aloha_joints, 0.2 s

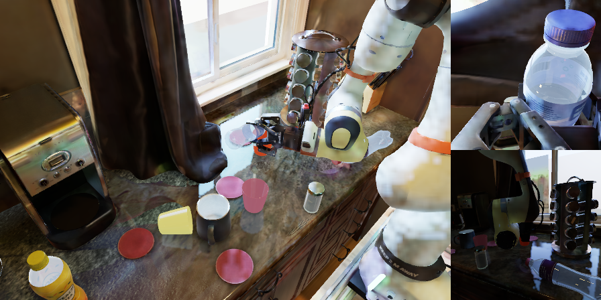R joints -40 21 11 -151 121 100 105, 519 -33 139, 88 48 -4, -13 15 -98, 58. Camera -7 548 749, 55 -50 -66, -67 -74 0
[-0.699, 0.359, 0.191, -2.636, 2.104, 1.743, 1.834, 0.67]

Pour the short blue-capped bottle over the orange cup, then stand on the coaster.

[-0.698, 0.344, 0.203, -2.632, 2.131, 1.739, 1.871, 0.21]
